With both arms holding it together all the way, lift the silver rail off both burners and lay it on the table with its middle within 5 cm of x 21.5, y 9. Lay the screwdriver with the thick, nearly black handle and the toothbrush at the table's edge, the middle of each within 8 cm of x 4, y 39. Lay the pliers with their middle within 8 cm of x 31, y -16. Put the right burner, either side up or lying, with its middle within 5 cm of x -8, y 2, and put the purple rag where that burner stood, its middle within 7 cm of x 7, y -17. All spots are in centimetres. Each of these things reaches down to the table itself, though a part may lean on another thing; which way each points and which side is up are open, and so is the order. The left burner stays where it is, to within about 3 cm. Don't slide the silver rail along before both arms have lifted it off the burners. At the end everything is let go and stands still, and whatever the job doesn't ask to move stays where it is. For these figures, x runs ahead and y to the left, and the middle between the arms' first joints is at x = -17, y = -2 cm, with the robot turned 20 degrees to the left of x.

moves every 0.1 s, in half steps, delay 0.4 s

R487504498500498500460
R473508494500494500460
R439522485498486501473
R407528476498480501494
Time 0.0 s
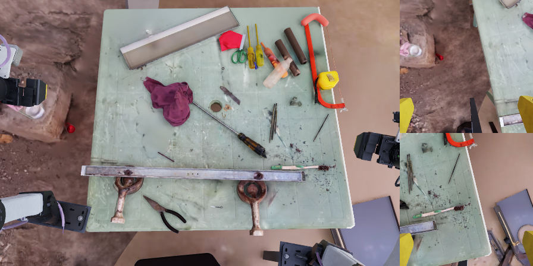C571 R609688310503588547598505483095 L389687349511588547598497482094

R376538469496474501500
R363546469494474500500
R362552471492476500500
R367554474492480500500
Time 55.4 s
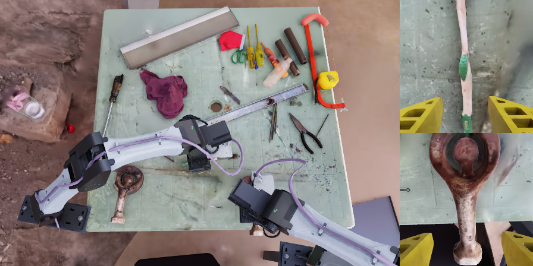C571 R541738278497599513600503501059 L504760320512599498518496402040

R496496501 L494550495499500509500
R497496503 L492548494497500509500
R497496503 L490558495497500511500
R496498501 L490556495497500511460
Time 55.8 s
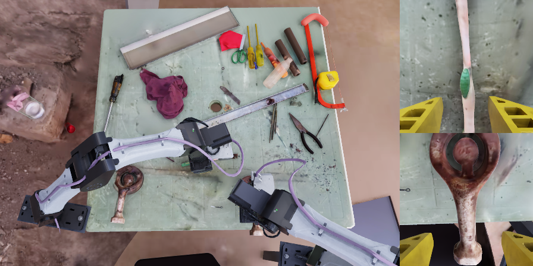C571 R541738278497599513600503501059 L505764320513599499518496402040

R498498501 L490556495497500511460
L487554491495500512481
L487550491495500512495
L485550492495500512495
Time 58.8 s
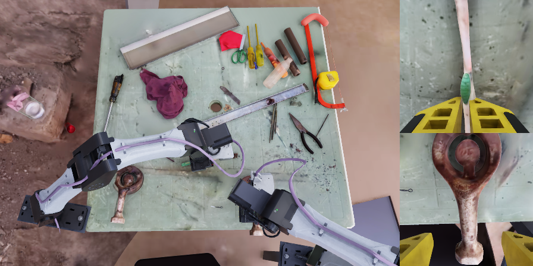C571 R541738278497599514600503501059 L506764321513599500518498402005

L499490498500500500495
L502466499501500496495
L489424505502494493495
L477382513503488491495
L431370536503470491495
L396362555504454486495
L360386574505438488495
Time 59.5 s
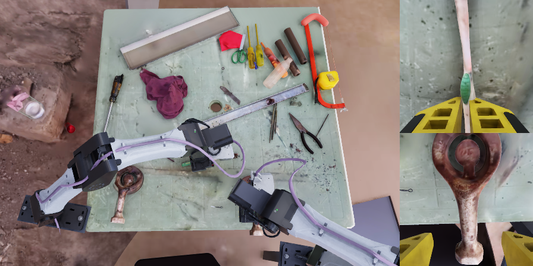C571 R541738278497599514600503501059 L506764320512599500519498402005

L342420586503430491495
L342450586504426493495
L344462583506426494495
L350460584510428491495
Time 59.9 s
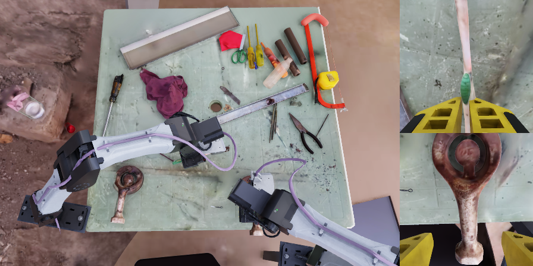C571 R541738278497599514600503501059 L492751324513599501535497406005

L350454586512428490495
L348462584514428490495
L347472582512430492495
L381522562511446495495
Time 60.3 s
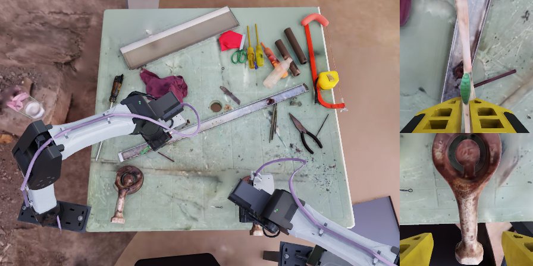C571 R541738278497599514600503501059 L463749336508600503568497426005

L417566544510462497495
L461578524510480497495
L489570520509492495495
L501544525511494495495
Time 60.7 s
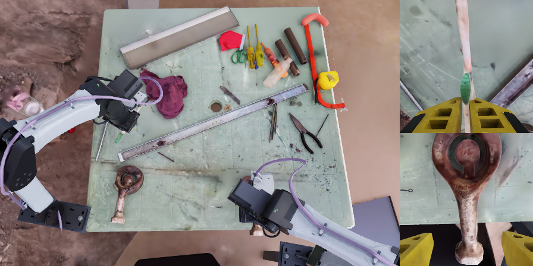C571 R541738278497599514600503501059 L437749348507600507590497457005

L504524526513496494495
L501514518509496495495
L494518506504498499495
L490514501
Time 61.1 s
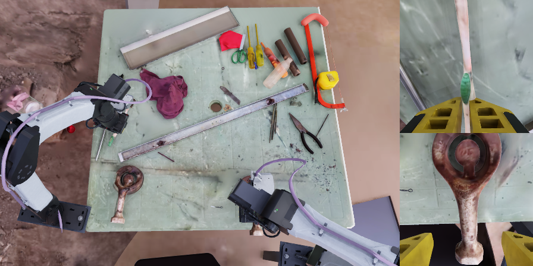C571 R541738278497599514600503501059 L432763348504600505593498463005

L486512496
L486512496
L486512496
L486514496
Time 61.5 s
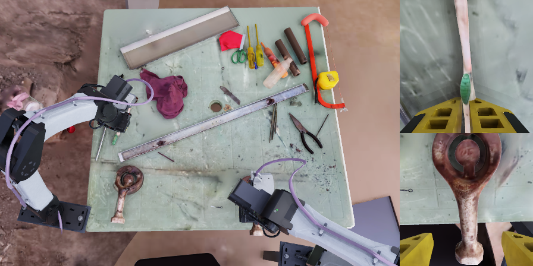C571 R541738278497599514600503501059 L434764350506599509593497464005

L486512496
L486512496
L486512496
R500510500 L493502496502500501524
R500520500500504500500 L499494496504502499524
R500546500 L495494497504500501519
R504574501 L489494499
R506582500 L488476502504498501500
R501574504 L488460502506498500500
R495556506 L514428510512488498500
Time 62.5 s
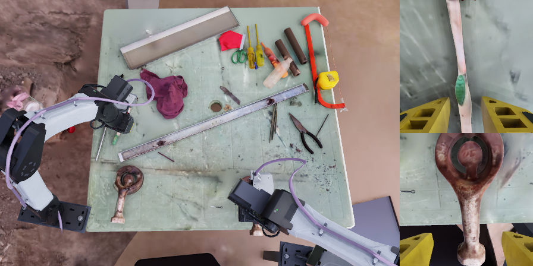C571 R540738279495599515600505501059 L435764350508599509593496463028

R497544505 L539396519516478497500
R501534502 L593382538525458494540
R506528498497502497500 L627388547531440493540
R510522497496502495460 L638412548530426495540
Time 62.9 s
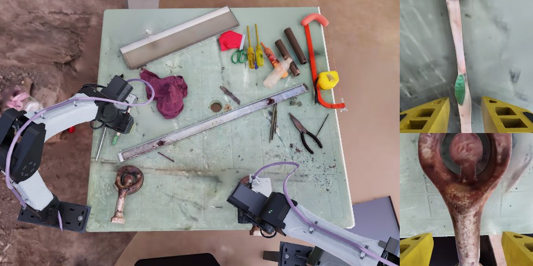C571 R540748278496599514600504501059 L434764349507599508593497464028

R511520495496502495460 L630442542527418500527
R513518494496502495460 L593458536522422504519
R511516495496502495478 L564458533521430506505
R511516495496502495479 L522460525517446507500
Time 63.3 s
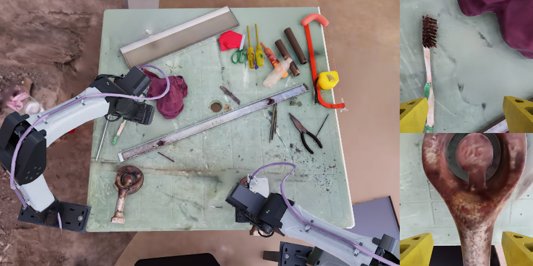C571 R539750279494599515600506501043 L457747357510597523598495481076

R511516495496502495479 L500464519513460509500
R511516495496502495479 L476474510509474508500
R511516495496502495490 L473478508506482506500
R511516495 L475480508506488505500
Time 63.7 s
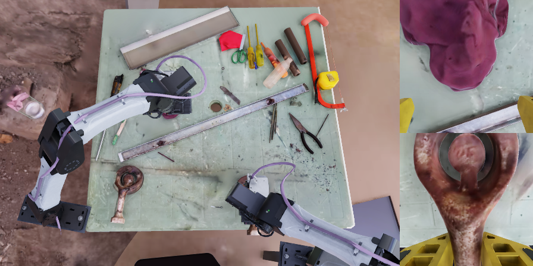C571 R539750279494599515600506500021 L477744361502594533599494510094

R511516495 L480478510506492505500
R511516495 L483478512507496504500
R513516494496502495490 L485478513507496502500
R512516492496502495490 L485480511507496502500
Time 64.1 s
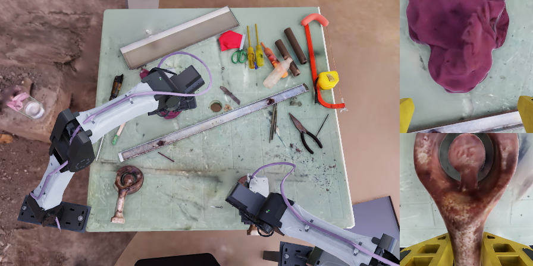C571 R539750279494599515600506500021 L476743360496594534598497520094

R512516492496502495490 L485480511507498502500
R512516492496502495490 L485480511507498502500
R512516492496500495490 L485480511507498502500
R512516492496500495490 L485480511507498502500
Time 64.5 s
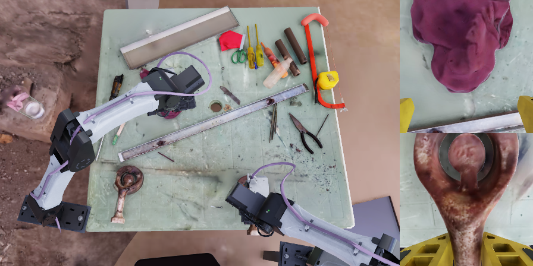C571 R539750279494599516600506500021 L475743361496594534598497521094

R512516492496500495490 L485480511507498502500
R512516492496500495490 L485480511507498502500
R512516492496500495490 L488480508
R512516492496500495490 L491482505
R514516491496500495490 L492482502
R514516491496500495490 L494482502
R514516491496500495490 L494482502
R514516491496500495490 L494482502
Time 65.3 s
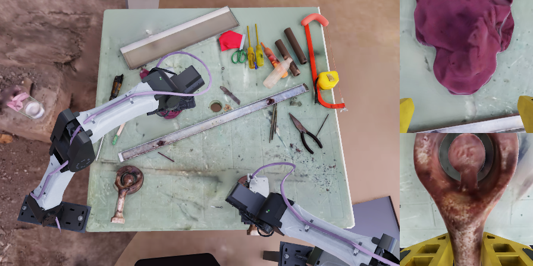C571 R539750279494599516600506500021 L475743361494593535598498521094

R514516491496500495490 L496482501
R514516491496500495490 L496482501
R514516491496500493490 L496482501
R514516491496500493490 L496482501
R512516492496500495490 L496482501
R512516492496500495490 L496484501
R512502492496500495490 L496484501
R512490492496500495490 L496484501
R492460494496494495490 L496486501
R475432493496488495490 L496488501
R429420499498476499490 L496488501
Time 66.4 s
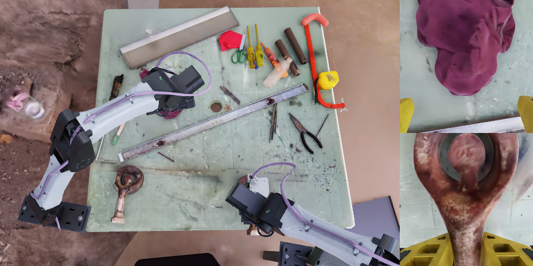C571 R539750279494599516600506500021 L474742361494593536598498522094

R389424500501464502490 L496488501
R369448496501454502490 L496488501
R366466493500450500490 L496488501
R368478492500448500490 L496488501
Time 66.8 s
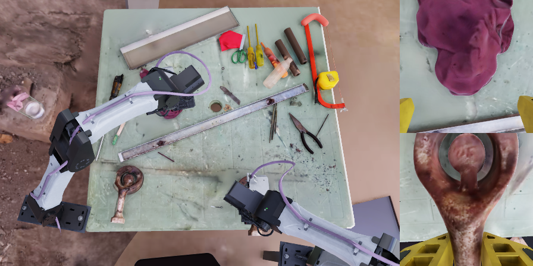C571 R537744279497599513600503502021 L474742361494593536598498522094

R364482493501448502490 L496490501
R364500492501448504490 L498494501
R365514491501448504490
R402534488499458504490 L499504498
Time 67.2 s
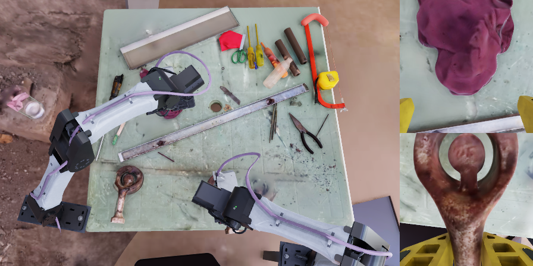C571 R517740279494599513598503521021 L474741361494593536598498522094

R434544489500470506490 L499506498
R464532492500482508490 L499506498
R475522495502488508490 L500506500
R481522493501490504490
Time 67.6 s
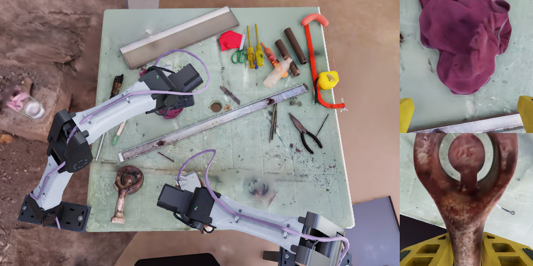C571 R494746278493599510589502545021 L474740362495593537598497522094

R489530491499492498490
R493528490499492496490
R496524489498492494490
R498524488498492494490
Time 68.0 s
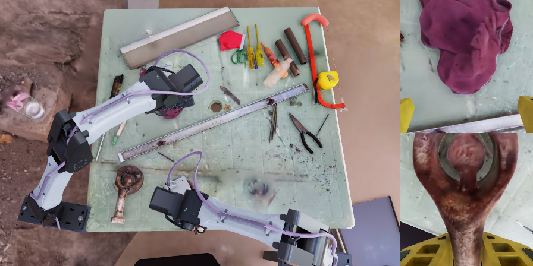C571 R491750278491599510587503549021 L474740361495593537598497522094

R500524487498492494490
R501524489498492494490
R500524487498492492490
R500524487498492494490
R500524487498492494490
R500512494499494496520 L501516504
R500498500500496500520 L502530508
R500498500500496500518 L501568516
L499600525
R499482496 L501612529
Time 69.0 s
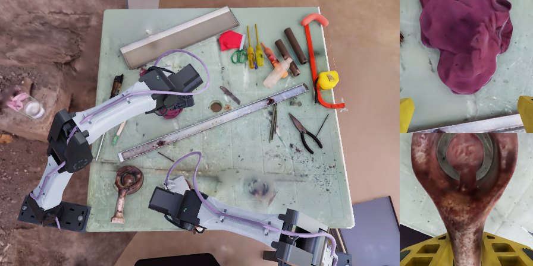C571 R490751278490599510587504550022 L474740361495593536598497521094

R499468496 L506614532
R516430504501498504500 L512594526
R530390510503502510500 L514574519
R578388524505508511500 L512556511500500500500
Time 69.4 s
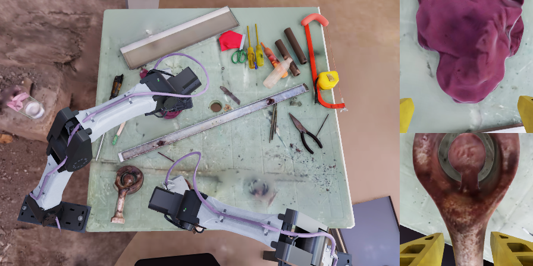C571 R490751278490599510587504550040 L471750363493593536598499522094

R619398539507514510500 L505556503497500503500
R652434546507516504500 L499560496494500506500
R664464544508516498500 L494562494492500509500
R660474543508514498500 L494556494492500509460
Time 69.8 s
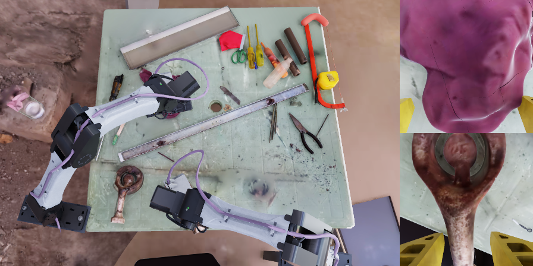C571 R494742280488599511587505549040 L472758366495593537598497522094

R655472542508514500500 L491554492492500509460
R652466546511512501500 L491552490490500509460
R652466546510512499500 L489554485488500510460
R651468542510508497500 L488554483486500510460
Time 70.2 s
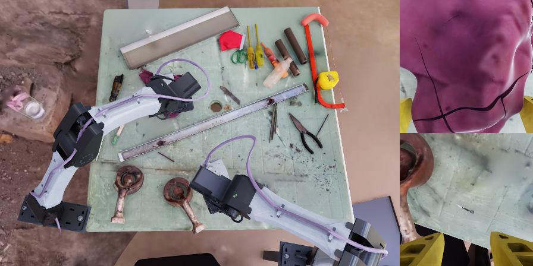C571 R520734288488598516593506537040 L473760367495592538598496522079

R650470540508508498500 L488554483486500510460
R647470535508504498500 L488552483486500510490
R640470533506502500500 L488552483486500510490
R633472530506500500500 L488552483486500510490
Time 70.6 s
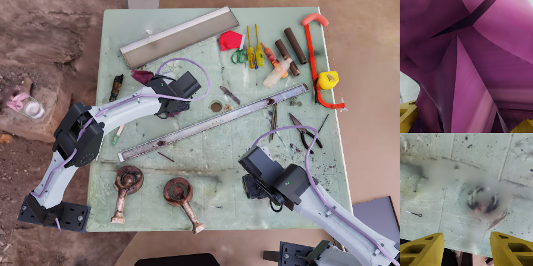C571 R547728298490597523597505523040 L474760368496592540597495522064

R627472532504498501500 L488552483486500510490
R625466539507498502500 L488552481486500510490
R626460549509498503500 L488550481488500510490
R614462551511496503500 L492532481489500505490
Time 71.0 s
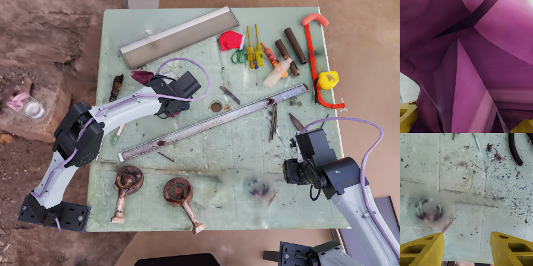C571 R571725305495596528599502510040 L474760369496592540597495522063

R598466545511494503500 L495514485492502502490
R564470537511490503500 L495498485492502502490
R537472531511490503500 L496482487494502502490
R511478522509488503500 L496434487
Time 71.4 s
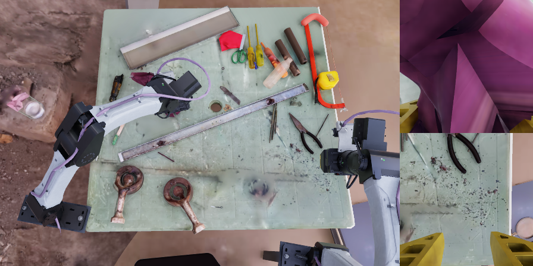C571 R596722311499596529600501499040 L474761369495592540597496522062

R497482518509490503500 L498388486496502499490
R492484515507492504500 L512338478500506494490
R494484514507494504500 L525308465505512490490
R494484514507494504500 L535324437504522493490
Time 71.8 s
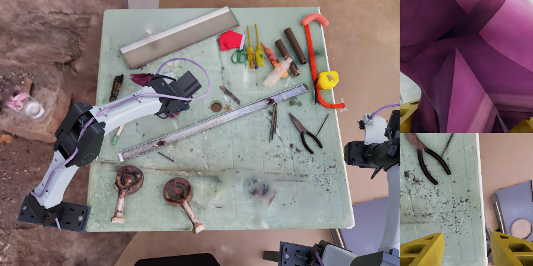C571 R609719315500595530600501498040 L473760368493592538597498522061

R494484514507494504500 L549352414503532497490
R495484512507496504500 L545410413499530502490
R495484512507496504500 L533454429495526506490
R495484512507496504500 L513476460497514505490
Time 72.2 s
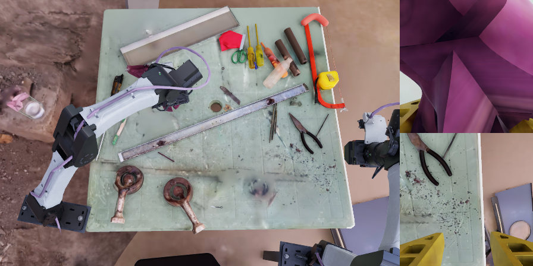C571 R609719315499595531600501500040 L475739367496592539598496520061

R493484512507496504500 L504484484499506502490
R493484512507496504500 L503484497
R493484512507496504500 L508484500
R493484512507496504500 L508490500
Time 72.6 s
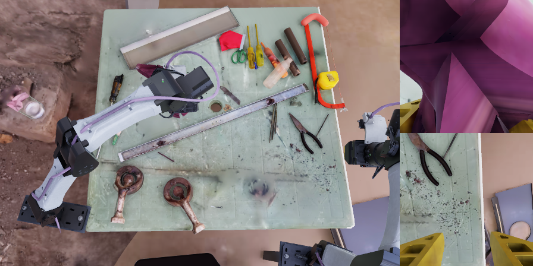C571 R609719315498595531600502500040 L483729355500592538600499505060

R493484512507496504500 L509490501
R495486512507496502500 L509490501
R498490507 L509490501
R499496504 L509490501
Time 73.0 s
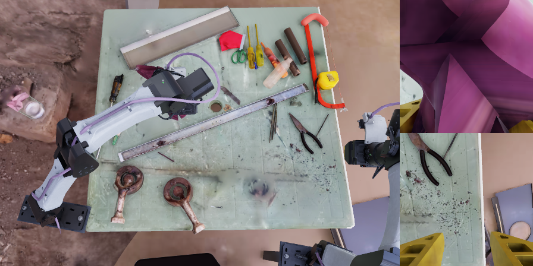C571 R609719315498595531600502500040 L482728354499593538600500504060

L509490501
L509490501
L509490501
L509490501
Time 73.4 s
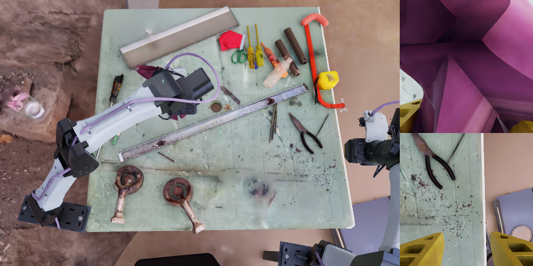C571 R608718316497594533600503502040 L482728354499593538600500504060

L507492502
L504496501
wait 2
L507492489501504498490
L513486479501508498490
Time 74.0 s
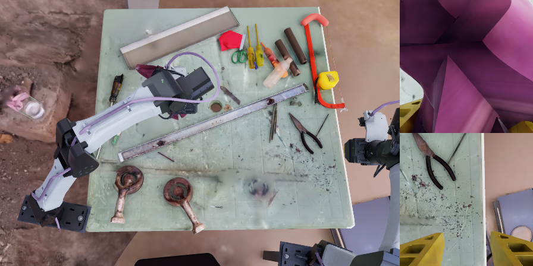C571 R608717316496594533600503502040 L482728355499592538600499504059

L530476449505520494490
L547464421506532492490
L570462380508548491490
L587458360509558489490
L596466349509564489490
L598478349507564489490
